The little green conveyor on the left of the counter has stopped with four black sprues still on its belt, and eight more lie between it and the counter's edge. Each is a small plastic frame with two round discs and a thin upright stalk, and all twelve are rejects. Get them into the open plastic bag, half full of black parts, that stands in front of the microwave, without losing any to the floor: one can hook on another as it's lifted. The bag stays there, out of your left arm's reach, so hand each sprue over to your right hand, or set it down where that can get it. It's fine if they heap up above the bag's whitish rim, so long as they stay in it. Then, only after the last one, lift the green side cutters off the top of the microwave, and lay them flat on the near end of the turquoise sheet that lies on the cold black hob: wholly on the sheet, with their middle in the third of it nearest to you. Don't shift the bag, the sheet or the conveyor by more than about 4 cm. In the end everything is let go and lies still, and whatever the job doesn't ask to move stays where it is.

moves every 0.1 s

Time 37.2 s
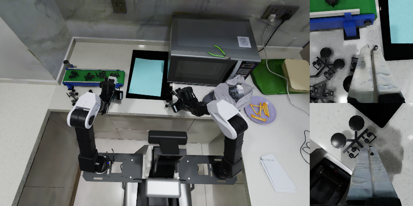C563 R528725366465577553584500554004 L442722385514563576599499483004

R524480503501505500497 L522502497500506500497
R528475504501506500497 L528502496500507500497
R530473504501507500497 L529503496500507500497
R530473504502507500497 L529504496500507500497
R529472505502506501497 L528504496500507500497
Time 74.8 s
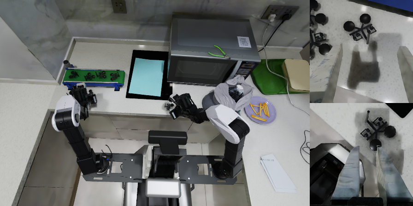C563 R524726356461577551580501560023 L398726377483564575598500522064

hold
hold
hold
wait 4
R495504505 L499505504500500500462
R491509510 L498510508500500500462
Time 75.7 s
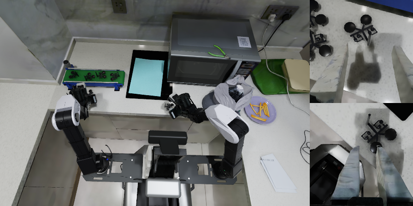C563 R522726358460576551579501561023 L397727378483564575598500522042

R487514514 L497516511499499500476
R487517514 L497517511499499500495
R491514510 L498511508
R493513508 L499509507
R493510508 L499508507
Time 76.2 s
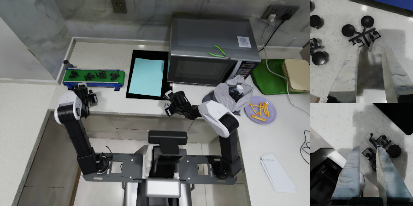C563 R517731363460576551579501561023 L396733382483564575598500522027

R493509508 L499508507
R494509506 L499508505
R497507504 L499505504
R497505504 L500504503
R496505504 L500504504
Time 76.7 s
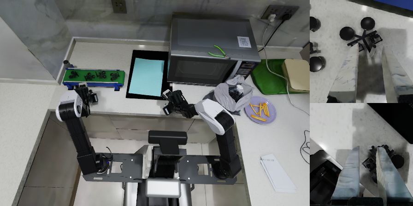C563 R515734366460576551579501561023 L395736384483564575598500522027

R496505505 L499505504
R496506504 L499505504
R498504503 L500504502
R499503501 L500502501
hold
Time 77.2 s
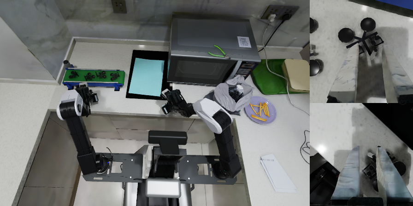C563 R514735368460576551579501561023 L395738385483564575598500522027

hold
hold
hold
R501500500500500500476 L501499501500500500473
R501500500500500500476 L501499501500500500473
R501500500500500500490 L500500500501500500487
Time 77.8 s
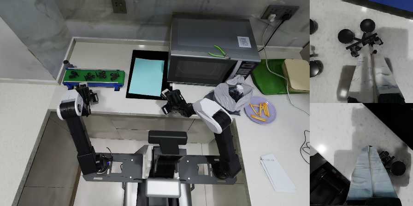C563 R514735368460576551579501561004 L395737386483564575597500522003

hold
hold
hold
R500493500 L500491499
R500487500 L500481500
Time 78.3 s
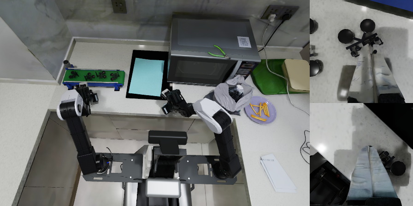C563 R514735367461577550579501561004 L395736385483565574597500522003

R500480500 L500469501
R499473502 L499462503
R498473502 L499465502
R499476501 L499470501
R499485501 L499483501
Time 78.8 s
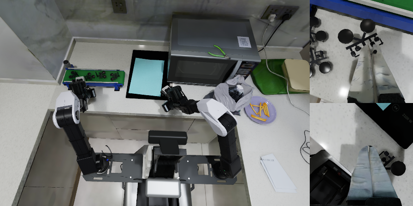C563 R514727367461577550579501561004 L396724385483564574597500523003

R499492501 L499492501
R500497501 L499498500
hold
hold
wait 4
R507495501500502500497 L509501499500503500497
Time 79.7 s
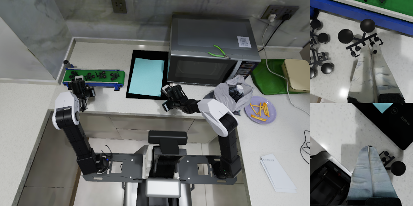C563 R514725367460577550579501561004 L395722385482564575597500523003

R515491501500504500497 L519501497499506500497
R523485503500506500497 L530501496500508500497
R529483504500508500497 L537502495500509500497
R530481504501508500497 L539504494500510500497
R530481503501508500497 L538503494500510500497
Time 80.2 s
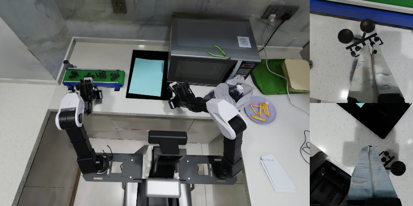C563 R523719368465577554584500554004 L408722384491563577599501511003

R530481503501508501497 L538503493499509500497
R530481504501507501497 L538502494499509500497
R531481504500507500497 L538502494500510499497
R531481504500508500497 L538502494500510499497
R530481504501508501497 L537503493500509500497
